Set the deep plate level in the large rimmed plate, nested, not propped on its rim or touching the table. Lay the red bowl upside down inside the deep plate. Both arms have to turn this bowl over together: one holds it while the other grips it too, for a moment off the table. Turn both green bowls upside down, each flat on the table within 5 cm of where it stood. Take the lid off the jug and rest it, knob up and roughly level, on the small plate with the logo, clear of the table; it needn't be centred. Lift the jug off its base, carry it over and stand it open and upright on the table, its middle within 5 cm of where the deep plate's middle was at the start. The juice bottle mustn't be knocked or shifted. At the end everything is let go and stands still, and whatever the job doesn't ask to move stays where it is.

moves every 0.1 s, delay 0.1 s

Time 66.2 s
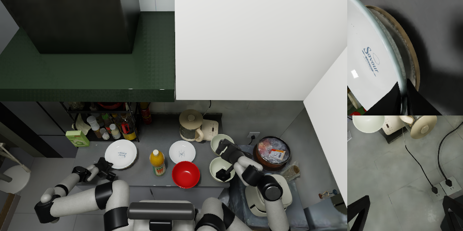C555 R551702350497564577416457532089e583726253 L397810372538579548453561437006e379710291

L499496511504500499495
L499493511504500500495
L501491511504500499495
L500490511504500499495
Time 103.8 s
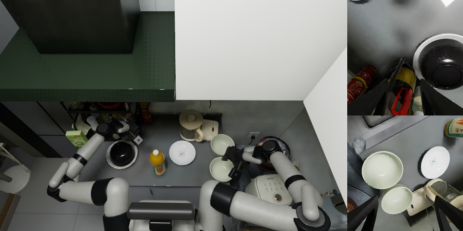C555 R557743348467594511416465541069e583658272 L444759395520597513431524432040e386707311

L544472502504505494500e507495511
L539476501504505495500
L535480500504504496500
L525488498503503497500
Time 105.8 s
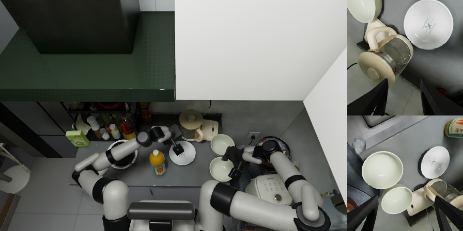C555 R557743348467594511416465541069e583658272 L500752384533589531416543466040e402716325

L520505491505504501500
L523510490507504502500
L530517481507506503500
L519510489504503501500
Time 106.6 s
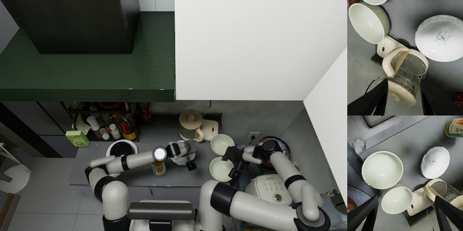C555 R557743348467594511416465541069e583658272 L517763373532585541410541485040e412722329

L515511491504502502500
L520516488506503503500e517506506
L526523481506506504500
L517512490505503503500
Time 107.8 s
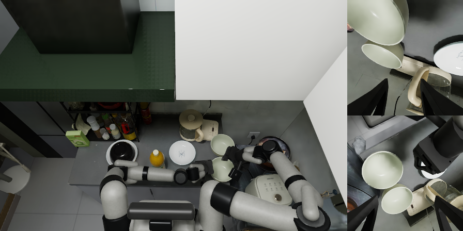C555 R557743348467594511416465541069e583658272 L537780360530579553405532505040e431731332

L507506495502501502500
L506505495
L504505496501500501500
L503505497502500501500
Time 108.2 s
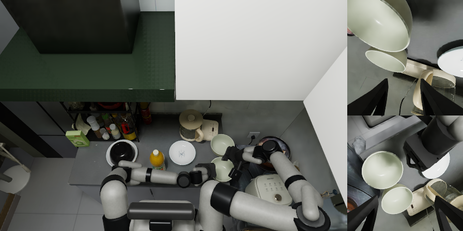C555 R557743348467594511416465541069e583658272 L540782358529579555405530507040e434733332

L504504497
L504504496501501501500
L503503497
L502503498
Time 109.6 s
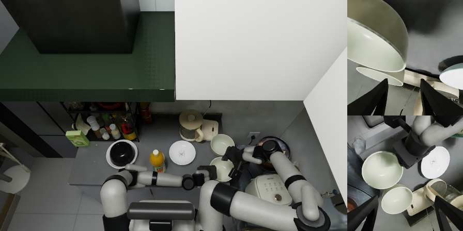C555 R557743348467594511416465541069e583658272 L543801362526578557404527508040e442739329

L506517508
L506510506
L505508505
L505508504
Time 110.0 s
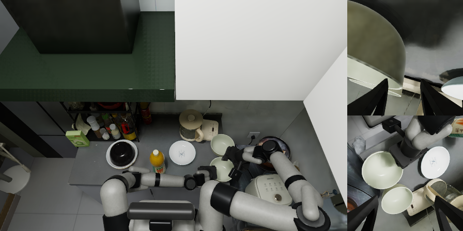C555 R557743348467594511416465541069e583658272 L545806364527578557404527508040e444741328

L503508505
L503506503
L503504504
L503504503
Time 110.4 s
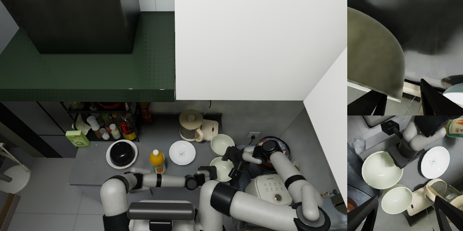C555 R557743348467594511416465541069e583658272 L545810365526578557404527508040e446742327

L502504503
L502504503
L502503503
L502501502
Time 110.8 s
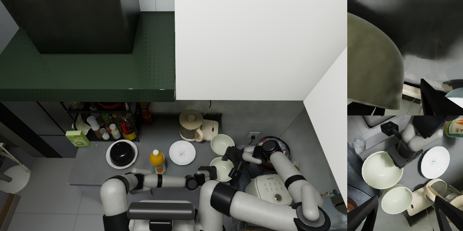C555 R557743348467594511416465541069e583658272 L546812366527578557404527508040e447742326

L502499502
L502499502500500499460
L501499502500500499460
L500500501500500500476
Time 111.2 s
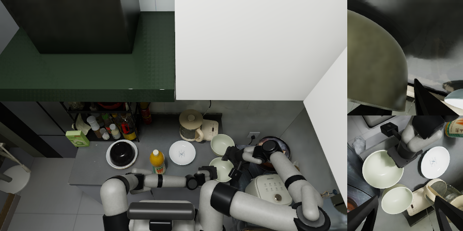C555 R557743348467594511416465541069e583658272 L546811366527578557404528508008e447743326

L500500500500500500493
L500500501500500500493
L500500501500500500493
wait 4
L500485500
L500470500
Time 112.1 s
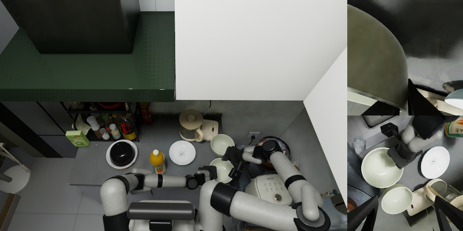C555 R557743348467594511416465541069e583658272 L546811366527578557404527508008e446742327

L501463498496499494493
L501468495492499488493
L498481492490498486493
L497492490489498485493
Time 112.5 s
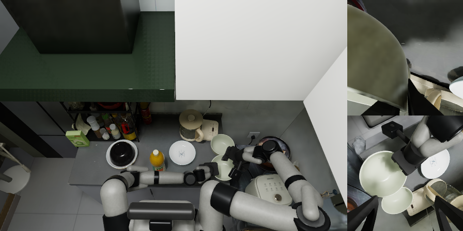C555 R557743348467594511416465541069e583658272 L547798365537578550408540505008e441740328

L499494489488498484493
L500494488488498484493
L500494488488498484493
L501494488487498483493
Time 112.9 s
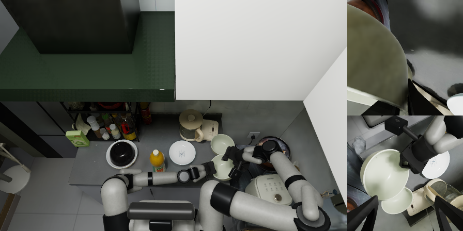C555 R557743348467594511416465541069e583658272 L547795362553575539420560494008e434743324

L501494487487498483493
L501494487488498484493
L501494486488499484493
L502494487488499483493
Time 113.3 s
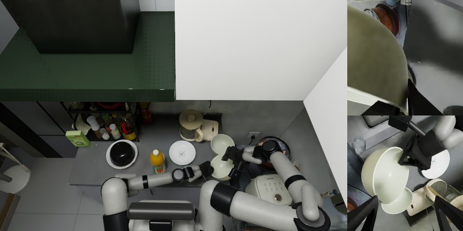C555 R557743348467594511416465541069e583658272 L548793357571565527438576479008e428748318

L502493488488498483493
L502493487488498484493
L502492487488499483493
L502492488488499483493
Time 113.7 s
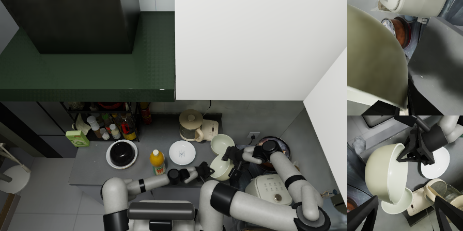C555 R557743348467594511416465541069e583658272 L549791353584551519458583464008e426751313

L501493488488499484493
L501494488487499484493
L500495489487499484493e500512482
L500496490487499485493e501511483
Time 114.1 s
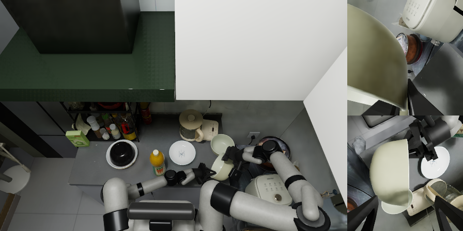C555 R557743348467594511416465541069e583658272 L549786350593535514476584452008e425755308

L500497488485500485493
L500494488485501485493
L499493492485501486493
L499493492485501487493
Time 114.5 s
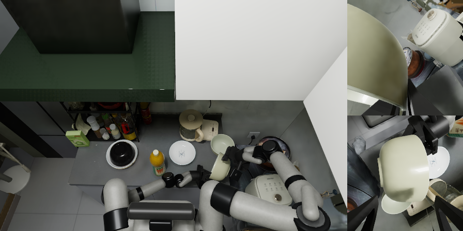C555 R557743348467594511416465541069e583658272 L549785346598518507491575435008e426758304

L500493492485502487493
L501490492484503487493
L500490493484504488493
L500490493484506489493
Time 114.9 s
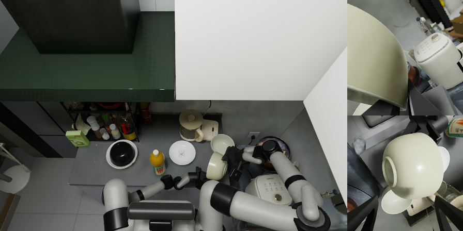C555 R557743348467594511416465541069e583658272 L548782343600501502501560420008e427760302

L500491494484507489493
L499490495484507489493
L499490495484507490493
L499490495485508491493
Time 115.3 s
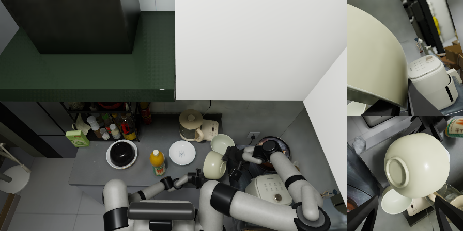C555 R557743348467594511416465541069e583658272 L547780341599487494499539408008e430761302

L498490495485509492493
L498490495484510492493
L498489494485510491493
L499489494485510491493
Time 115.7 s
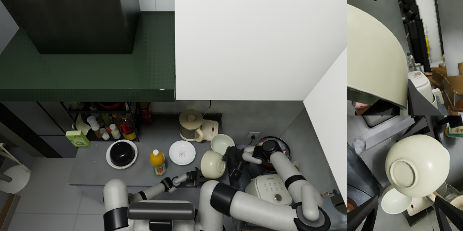C555 R557743348467594511416465541069e583658272 L545777340596474487491517402008e432761302

L499489493485510491493
L499490493485510492493
L499491492484510492493
L499492492484511492493
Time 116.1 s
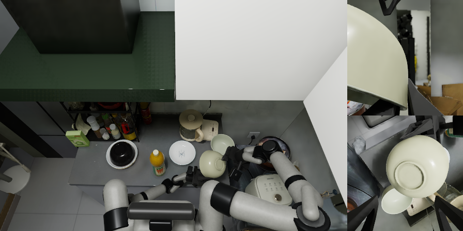C555 R557743348467594511416465541069e583658272 L543773340590459482480497402008e434761302

L499492492484511492493
L499491492484510492493
L499491492485509492493
L499491492487509492493
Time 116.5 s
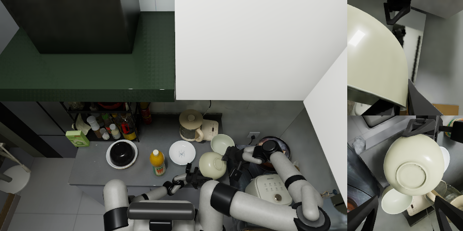C555 R557743348467594511416465541069e583658272 L542772338583447482467479408008e435762301

L500493494493506495493
L502496496498503498493
L502497497
L501497497
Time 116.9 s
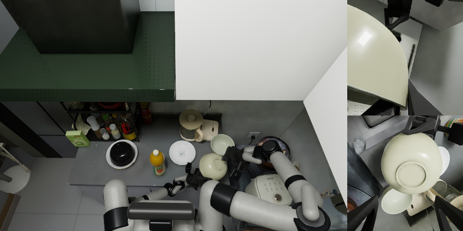C555 R557743348467594511416465541069e583658272 L542771337580443482462474411008e435763300

L501497497
L501497497
L501498497
L501498498
hold
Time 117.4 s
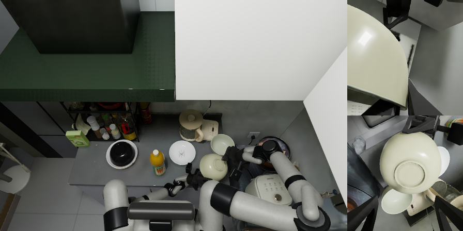C555 R557743348467594511416465541069e583658272 L542770337580443482461474412008e436763300

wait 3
R494512503
R489523506500499501500
R489521504
R489519503499499503500
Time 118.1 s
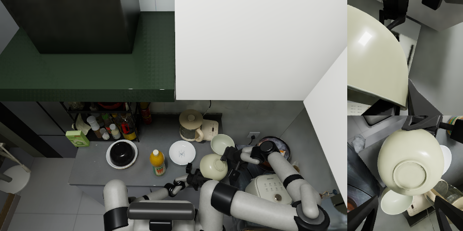C555 R555749349466594511415465540069e584660274 L542770337580443482461474412008e436763300

R491517505
R491517505
R492516503499500502500
R495510502
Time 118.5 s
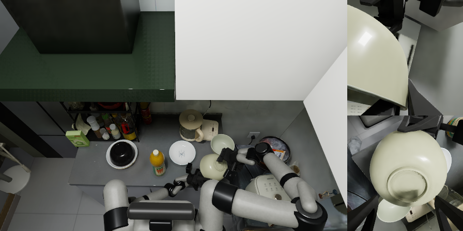C555 R552754351465593511416463540069e586664277 L542770337580443482461474412008e436763300

R496509501
R498509502
R496509502
R496509501
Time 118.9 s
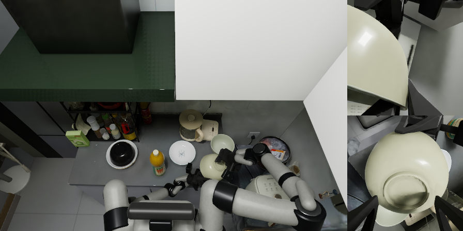C555 R551757351464593511416463540069e587666279 L542770336580443482461474412008e436763300

R497509501
R497509501
R497507501
R498504500
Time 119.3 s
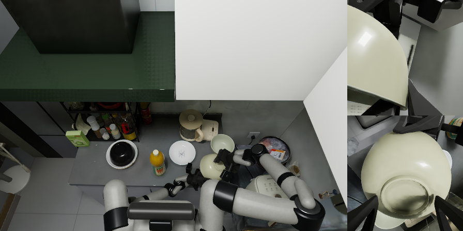C555 R550759352464593511416462540069e588668280 L542770336580443482461474412008e436763300

R500503500
R500503500
R500502500
R500502500
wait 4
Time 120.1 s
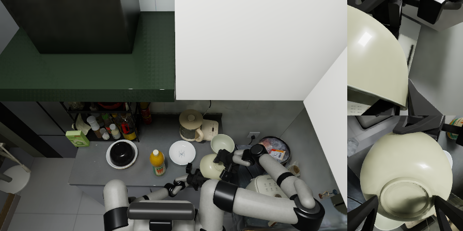C555 R550760352464593511416463540069e588668280 L542770336580443482461474412008e436763300

hold
R500502500500499502500
R500503500
R499501501499500502495
R498500500499500501495
R499500499500499501491
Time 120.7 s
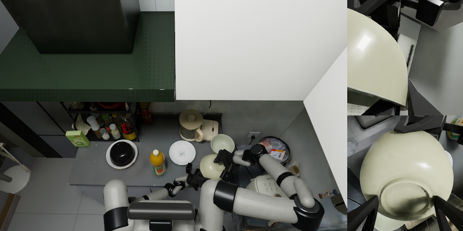C555 R551761352463592511416462540065e588669280 L542770336580443482461474412007e436763300

R498499499500499501491
R497498500500500502491
R499499499499500501491
R499500499500500500495
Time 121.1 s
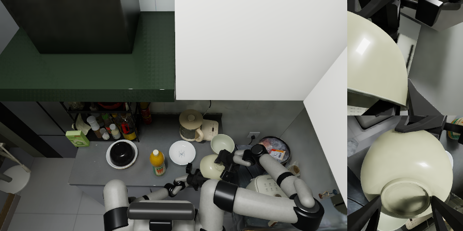C555 R551761352463592510417462540060e588669281 L542770336580443482461474412007e436763300

R499500500500500500495
R499499500500500500495
R499499500500500500506
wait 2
R500498500
R500497500
R501496500
